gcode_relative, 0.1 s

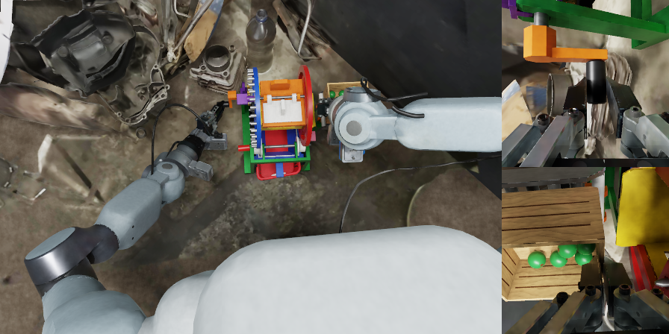R 460 -176 259, 50 -2 -87, 4 100 0, 3. L 537 92 94, 79 -52 -32, -37 0 -93, 16. Camera 104 48 1194, 22 -2 -98, -9 -100 0

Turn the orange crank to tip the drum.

T1 G91 G1 X-0.3 Y0.1 Z-1.5 A0.0 B0.0 C0.0 S0.0
T2 G91 G1 X0.0 Y0.0 Z0.0 A0.0 B0.0 C0.0 S0.0
